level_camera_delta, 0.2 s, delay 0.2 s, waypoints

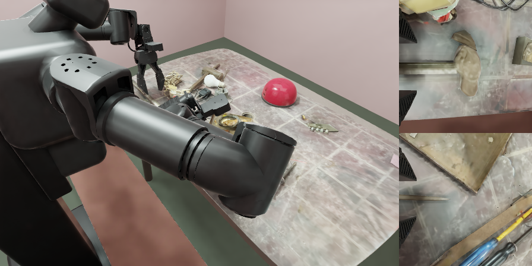R 41 639 550, 36 92 12, 29 0 -96, 46. L -203 638 949, 14 94 -32, -81 -8 -58, 61. Camera 707, 0 68 73, 100 0 0

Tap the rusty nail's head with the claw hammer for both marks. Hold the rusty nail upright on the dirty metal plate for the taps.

R501505496500501500499 L500500500499500499499
